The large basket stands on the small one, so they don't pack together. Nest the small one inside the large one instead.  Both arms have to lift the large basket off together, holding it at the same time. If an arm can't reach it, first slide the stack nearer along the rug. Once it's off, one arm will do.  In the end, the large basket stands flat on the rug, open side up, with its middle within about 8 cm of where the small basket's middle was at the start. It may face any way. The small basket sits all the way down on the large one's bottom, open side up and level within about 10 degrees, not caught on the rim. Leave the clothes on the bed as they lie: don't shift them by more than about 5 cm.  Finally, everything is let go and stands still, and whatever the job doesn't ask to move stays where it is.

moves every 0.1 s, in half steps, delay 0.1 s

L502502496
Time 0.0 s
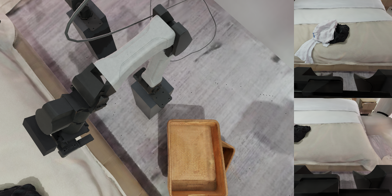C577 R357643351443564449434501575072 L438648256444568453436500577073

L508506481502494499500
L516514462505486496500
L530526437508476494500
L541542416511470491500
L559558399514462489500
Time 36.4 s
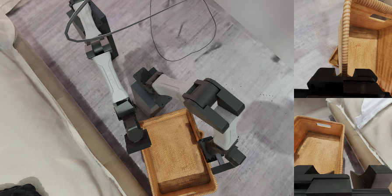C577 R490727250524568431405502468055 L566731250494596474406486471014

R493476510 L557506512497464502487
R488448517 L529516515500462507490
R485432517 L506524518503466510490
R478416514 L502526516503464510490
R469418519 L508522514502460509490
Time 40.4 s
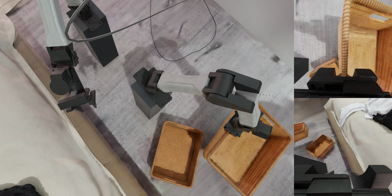C577 R437692287526568431406503467055 L599736268519598508576490436014

R500508500 L554574524510452487490
R500506500 L541586527512466486490
L535592526513476487490
L535564523513484487490
L539562521512488486490
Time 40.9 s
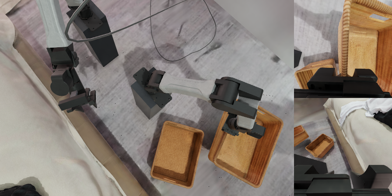C577 R437693287526569432406503467055 L600753269514598512589493455014

L546566518511490481490
L549578515513492480490
L539562521513492485490
L528568524515492486490
L528576524515494486490
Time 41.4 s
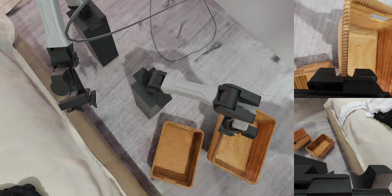C577 R437693287526569432406503467055 L601766269515598512590491458014

L534582522513494485490
L533584523515494486490
L530580523515492486490
L529562521515494486490
L518554524515494493490
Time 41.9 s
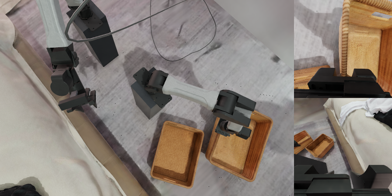C577 R437693287526569432406503467055 L604781268517598512591489460012

L514554525517496499490
L511556524518498501490
L507554525518498501491
L502550526517498502491
L501540527516498498492
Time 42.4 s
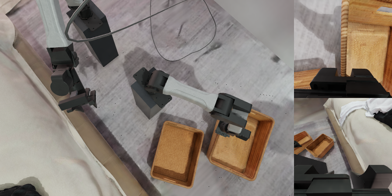C577 R437693287526569432406503467055 L605787268513598515591494460009

L501538527516498498493
L496540528516500501493
L493546530517500502493
L487550533517500502493
L481552535518500504493
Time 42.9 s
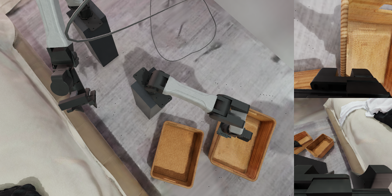C577 R437693287526569432406503467055 L608789267512598515592495461008

L478548537518500504493
L478542537517502502493
L480536536517502502493
L480536536517502502493
L480536536518502501493
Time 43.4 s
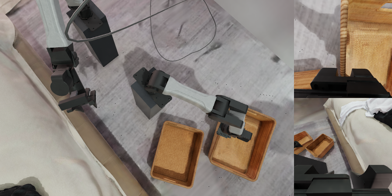C577 R437693287526569432406503467055 L608791267511598516592496461008

L478536537518502501493
L478534537517502502493
L480530536517502502493
L480522533517502502492
L485514529516502501492
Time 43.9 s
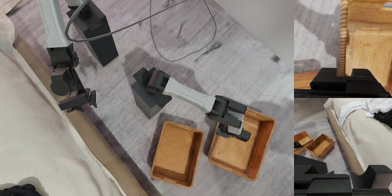C577 R437693287526569432406503467055 L607794268512598517592496461009

L489510526513502500492
L489508526513502500492
L487508525513502500492
L487508525514502502492
L485510527512502503492
L488508524511502501492
L488508524511502501492
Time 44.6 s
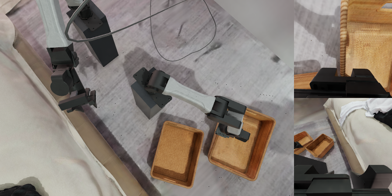C577 R437693287526569432406503467055 L607794268512598518592496461009

L488508524511502501492
L489508521510502503492
L487508520507500502492
L488508517505500504492
L487508515
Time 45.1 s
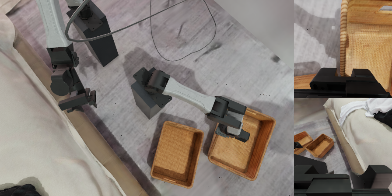C577 R437693287526569432406503467055 L607794269513597521592496460010

L489506511
L489506509
L489506509
L489506509
L490506507
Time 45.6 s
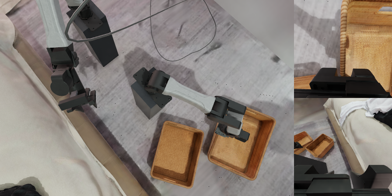C577 R437693287526569432406503467055 L607794270514597522591496460010

L489506506
L491504504
L491504502
L493504500
L493504500
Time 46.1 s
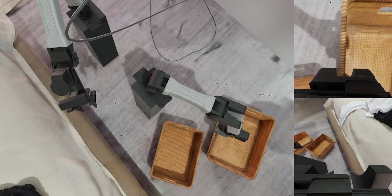C577 R437693287526569432406503467055 L607794271513596523591497459010

L494504499
L493504498
L493504498
L494504499
L494504499
L494504499
L494504499
L493504498498498501539
L493502498498498501539
L496502495496498501532
L513494475489500496510
L525484463488502494500
L523484465488502494500
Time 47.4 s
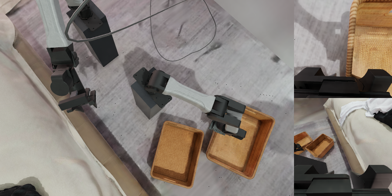C577 R437693287526569432406503467055 L603796275509596528592502461047

L523484465488502494500
L521484471489500496500
L527476472491500494500
L536468475494500495500
L545456476495500494500
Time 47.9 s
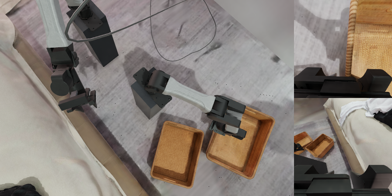C577 R437693287526569432406503467055 L602796274507597524592503461047

L553448474497500492500
L556440475498500491500
L565432473497500490500
L561420474497500487500
L559408475496500485500
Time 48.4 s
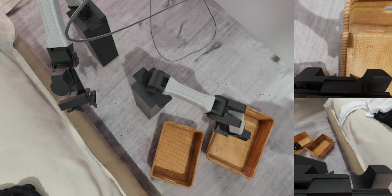C577 R437693287526569432406503467055 L605792272505597525592505461047

L553390480496500485500
L547380482496500488500
L537376486497500490500
L533374487498500491500
L528366491498500491500
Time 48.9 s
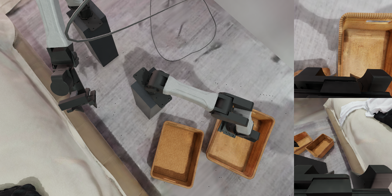C577 R437693287526569432406503467055 L609777270507597523592502461047

L528360491498500491500
L528392491497500490500
L530426490499500488500
L518458494498500491500
L510472497
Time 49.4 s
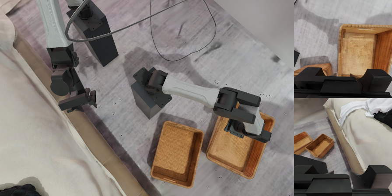C577 R437693287526569432406503467055 L611761270508597523592502461047

L513472497
L518468494500500493500
L518470494500500493500
L518474494500500493500
L512484499
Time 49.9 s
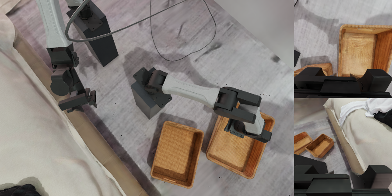C577 R437693287526569432406503467055 L611759269509597523592501461047

L503496500
L497504502
L495506504
L497506502
L498504501
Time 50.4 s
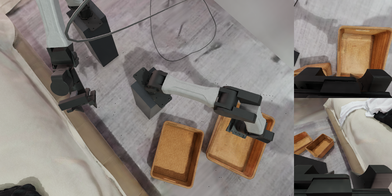C577 R437693287526569432406503467055 L612757269510597523592500461047

hold
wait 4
L498504497500502500500
L490506490498510501500
L477508477500520503500
L456512466500532507500
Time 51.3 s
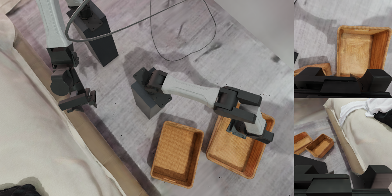C577 R437693287526569432406503467055 L612758268512597523591498459047

L439512453501544512500
L427512445500556513500
L418510439498566514500
L407508435498574514500
L399504434497582515500
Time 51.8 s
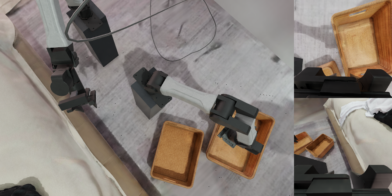C577 R437693287526569432406503467055 L598763258513597520571505429047

L393500433497590515500
L385498439498598517500
L379500447498604517500
L373500456498608517500
L372502467499612516500
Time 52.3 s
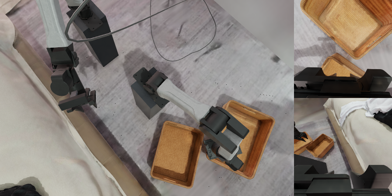C577 R437693287526569432406503467055 L574765245515598512515509402047

L373500476499614516500
L375500485499616516500
L380498491501616514500
L386496499501616514500
L394496503500614513500
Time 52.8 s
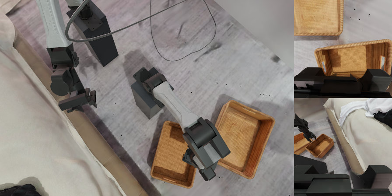C577 R437693287526569432406503467055 L548767241512599503444509418047

L400496508499610511500
L409494512499606511500
L415494514499602511500
L425494514499598511500
L435494514497592510500
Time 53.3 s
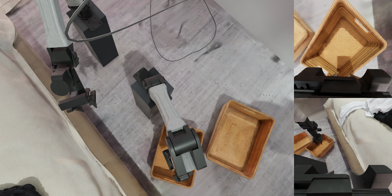C577 R437693287526569432406503467055 L529768244506600497404505472047

L443492514496584508500
L449492512496574508500
L456492511496564508500
L465494507498554507500
L474494505498542507500
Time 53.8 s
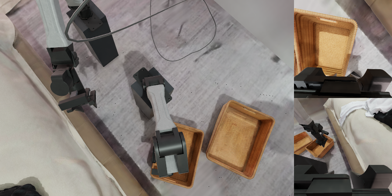C577 R437693287526569432406503467055 L518767247501600495402502517047

L483494498498528507500
L491494494496516505500
L494494492496510505500
L494494495498506504500
L494496495498504504500
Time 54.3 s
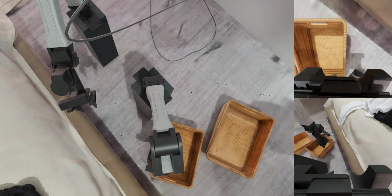C577 R437693287526569432406503467055 L517767248500600495404501528047

L494496495498504504500
L495496496
L496498498
hold
hold
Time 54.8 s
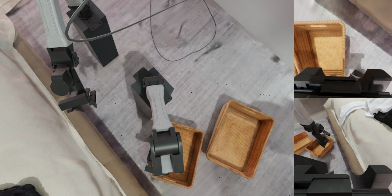C577 R437693287526569432406503467055 L516767247498600494404500530047

hold
hold
L494516489500500500508
L487532477500500500508
L490562477500498500505
L495590496
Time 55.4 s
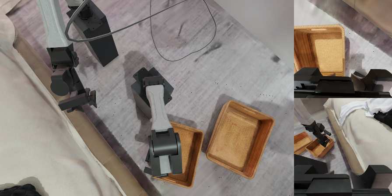C577 R437693287526569432406503467055 L515768243498600491405501531055

L498580524508494501500
L497580532511496501500
L499576518506496501500
L500576507
L499566516506496501500
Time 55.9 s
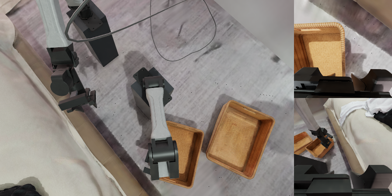C577 R437693287526569432406503467055 L515782242498600491405501532055

L499558521506496501500
L499552518506496501500
L500548520506496501500
L499544518506496501500
L499534521506496501500
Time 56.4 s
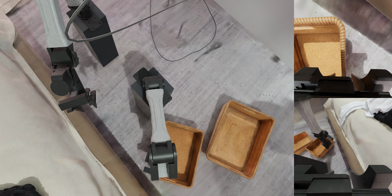C577 R437693287526569432406503467055 L515789242498600492405500532055

L499534521506496501500
L500536520506496501500
L499540521506496501500
L498538524506496501500
L498532524506496501500
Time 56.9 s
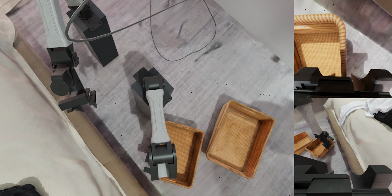C577 R437693287526569432406503467055 L515792241498600492405500532055

L499528521506496501500
L500524520503496500500
L500524520503496500500
L499524526506496501460
L499524531508496501460
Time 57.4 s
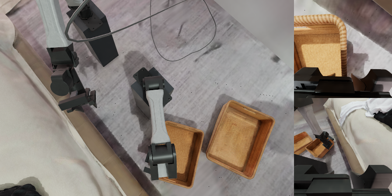C577 R437693287526569432406503467055 L515793241498600491405501532040

L499520526506496501460
L500510513503496500482
L496506508502498503493
L495506506502500503493
L495506506502500503493
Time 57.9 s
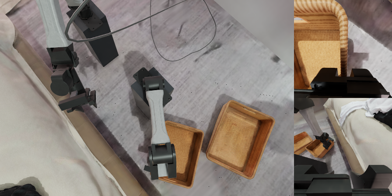C577 R437693287526569432406503467055 L515795243499600493404501529008

L495506506
L495506506
L495506506
L495506506
L496506505
L495506506
L495506506
L495506506
L495506506
L495506506
L498488497500502500493
L499472488500502497493
L502444476498502494493
L506416462496502491493
L506378455493502490494
L506354452490502490495
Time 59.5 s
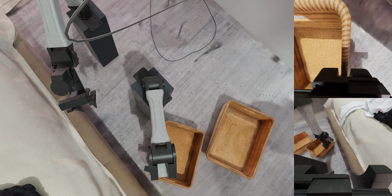C577 R437693287526569432406503467055 L514790245498600496404499529006

L522336443487500483495
L535372430480498477495
L538370428478500474495
L539360445482500473495
L538338461487500473495
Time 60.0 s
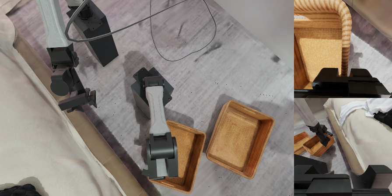C577 R437693287526569432406503467055 L511767243494600497405496530006

L564342461485500471495
L588352460481502472495
L610394466481504472495
L629430481484504472495
L632458497491508474495
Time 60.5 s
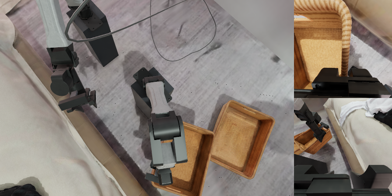C577 R437693287526569432406503467055 L520747241496600493404498529006

L598464500493508475495
L598462493492510476495
L604464494492512476495
L619466494493512478495
L602464492493508475495
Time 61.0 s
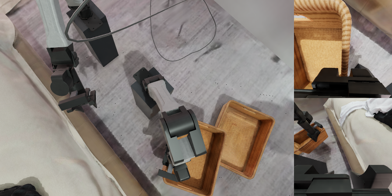C577 R437693287526569432406503467055 L534748246496600493405498531006

L604466488493508475495
L610468486493510475495
L625470485493512478495
L609470485495508476495
L608474490495510476495
